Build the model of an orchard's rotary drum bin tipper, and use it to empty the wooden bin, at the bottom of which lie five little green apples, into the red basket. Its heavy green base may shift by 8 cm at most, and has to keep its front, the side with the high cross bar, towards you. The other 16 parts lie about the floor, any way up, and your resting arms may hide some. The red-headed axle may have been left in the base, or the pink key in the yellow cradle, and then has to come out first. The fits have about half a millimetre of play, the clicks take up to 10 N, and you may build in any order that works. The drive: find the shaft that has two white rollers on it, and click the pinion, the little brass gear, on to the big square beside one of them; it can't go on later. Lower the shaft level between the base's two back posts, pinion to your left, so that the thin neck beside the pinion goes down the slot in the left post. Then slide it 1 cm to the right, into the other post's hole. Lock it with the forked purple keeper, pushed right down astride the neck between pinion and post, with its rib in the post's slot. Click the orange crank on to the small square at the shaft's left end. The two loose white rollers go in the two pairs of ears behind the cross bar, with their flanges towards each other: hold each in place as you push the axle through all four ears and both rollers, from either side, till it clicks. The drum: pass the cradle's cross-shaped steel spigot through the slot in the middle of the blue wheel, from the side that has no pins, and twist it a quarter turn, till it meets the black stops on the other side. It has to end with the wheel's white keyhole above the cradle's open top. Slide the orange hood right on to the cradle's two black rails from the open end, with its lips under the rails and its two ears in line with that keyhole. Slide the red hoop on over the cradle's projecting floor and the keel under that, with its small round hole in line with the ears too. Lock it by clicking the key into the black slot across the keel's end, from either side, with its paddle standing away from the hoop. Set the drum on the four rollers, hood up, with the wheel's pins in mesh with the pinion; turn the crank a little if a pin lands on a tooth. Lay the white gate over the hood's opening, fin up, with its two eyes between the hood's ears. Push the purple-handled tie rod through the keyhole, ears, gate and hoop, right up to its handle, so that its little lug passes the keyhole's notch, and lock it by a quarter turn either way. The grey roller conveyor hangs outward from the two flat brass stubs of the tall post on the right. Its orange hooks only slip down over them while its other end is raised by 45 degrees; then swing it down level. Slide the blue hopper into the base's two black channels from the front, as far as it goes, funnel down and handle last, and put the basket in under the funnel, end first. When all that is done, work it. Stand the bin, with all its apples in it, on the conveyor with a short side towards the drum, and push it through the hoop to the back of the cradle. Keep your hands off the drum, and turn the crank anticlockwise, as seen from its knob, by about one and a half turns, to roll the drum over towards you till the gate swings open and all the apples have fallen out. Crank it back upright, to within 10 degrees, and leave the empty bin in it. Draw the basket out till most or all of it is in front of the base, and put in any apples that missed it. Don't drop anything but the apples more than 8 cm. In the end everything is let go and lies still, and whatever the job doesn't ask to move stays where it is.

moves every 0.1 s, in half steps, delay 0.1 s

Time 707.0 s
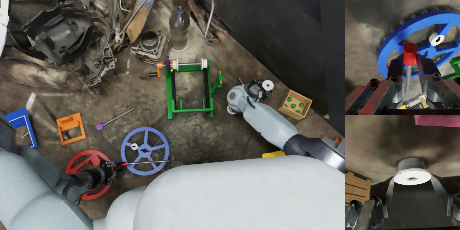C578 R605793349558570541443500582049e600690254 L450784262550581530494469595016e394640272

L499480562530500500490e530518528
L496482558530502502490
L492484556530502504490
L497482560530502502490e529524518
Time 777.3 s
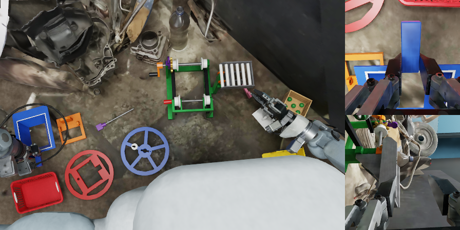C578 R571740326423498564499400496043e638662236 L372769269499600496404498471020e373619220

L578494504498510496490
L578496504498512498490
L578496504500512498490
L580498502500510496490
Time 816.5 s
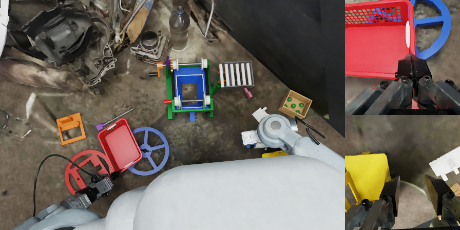C578 R591769284525597505488499599034e633667221 L450776256555567550552520417002e385643188

R572500475 L574498502502536498500
R570498477 L574498504502536498500
R570498475e512466453 L574498502502536498499
R572496477e508470448 L574496504502536498500
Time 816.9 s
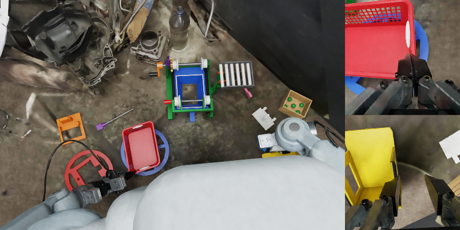C578 R604768281525597504488499599034e638659215 L465776255566567534528520406002e386649191

R572498475 L572498501502536498500
R574498476 L574498504502536498500
R546500481 L574500504502522498500
R517502485e490506477 L574498504502506498500
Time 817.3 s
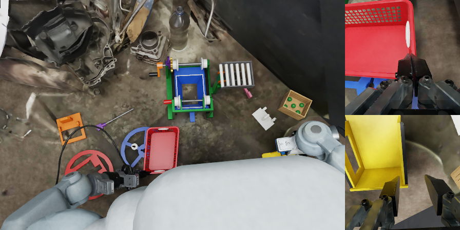C578 R618767279525597504488499599034e640653208 L479776255573566518505521402002e389657194

R501502490e484516477 L575500492
R497504490 L577498494
R501502492 L574502500502502500500
R499502492 L572504503
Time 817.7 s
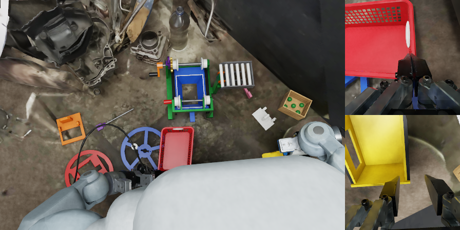C578 R619767278526597504488499599034e639654205 L493777254573566517503521402002e394664194

R499502492 L546502501e527526490
R499504492e489510485 L538504505500498500500e527524490
R499504492e487512483 L537510511500496504500
R499504490 L544508507
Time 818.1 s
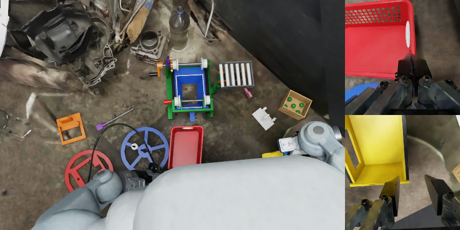C578 R619767279526597504488499599034e638655204 L502779255572567518504522403002e399670192

R501502490 L530504506
R501502490 L522506504498500502500
R501504490 L518510503
R501504490 L522504504500498500500
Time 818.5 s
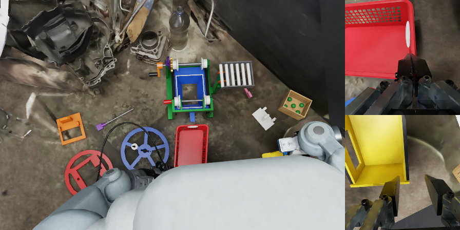C578 R619767279526597504488499599034e637656203 L508780257571568518505521402002e403673192

R499504490 L518506503
R499504490e491506489 L516506499
R499504490e491508487 L516506499498500502499
R499502490 L516506503
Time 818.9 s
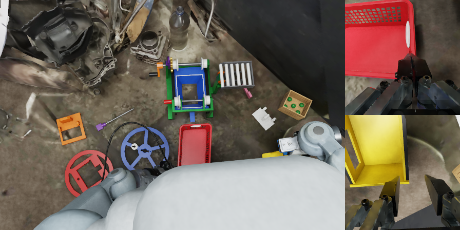C578 R619767279526597504488499599034e636656203 L511781257570569519506521402002e405676192

R501502490 L514504503
R501502490 L508502501
R499504490 L502502498
R499504492 L502502498
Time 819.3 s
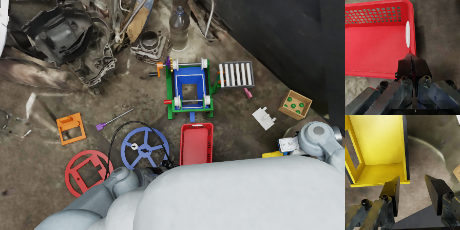C578 R619767278526597504488499599034e636657202 L513781258570569519506521402002e407677192

R499502492 L502502498
R499502492 L502502498
R499502492 L502502496
R499502492 L504500496
R499502492 L504500498
R499502492
R498502494
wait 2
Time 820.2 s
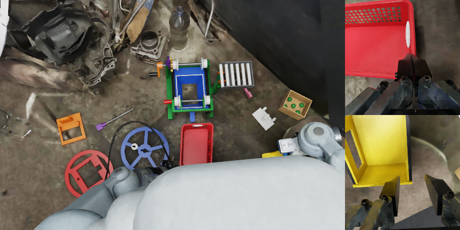C578 R619767277526597503488500599034e636657202 L513782258570569519506521402002e407677192

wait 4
L497516516500486500500
L493532534500472500500
L490530547498480500499
L490518557
L490504577
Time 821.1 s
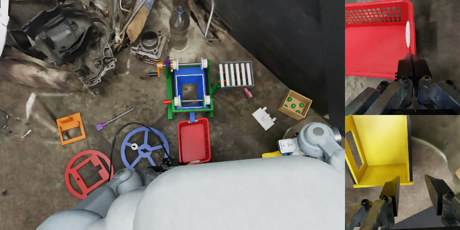C578 R619768277526597503488500599034e636657202 L513786264568569526517520403002e411680192

L494498576
L495500572
L492500574
L490500573
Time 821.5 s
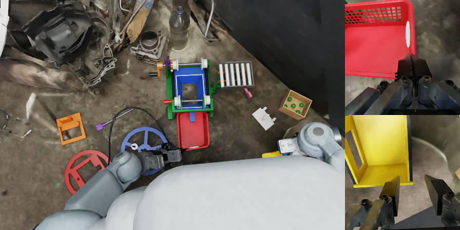C578 R619768277526597503488500599034e636657202 L512786279568569526517520403002e414685199

L492500574
L493500572
L493500566
L492500548
